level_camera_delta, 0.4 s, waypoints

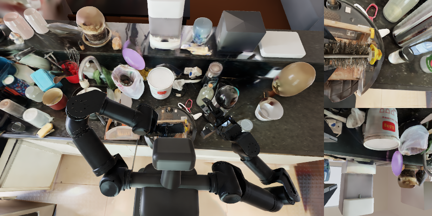R 234 827 403, -53 14 83, -9 -99 11, 65. L 64 941 277, 48 84 26, 11 23 -97, 33. Camera 1147, 0 91 41, 100 -1 0

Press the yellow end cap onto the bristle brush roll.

R500500500500500500501 L499531488503507500467
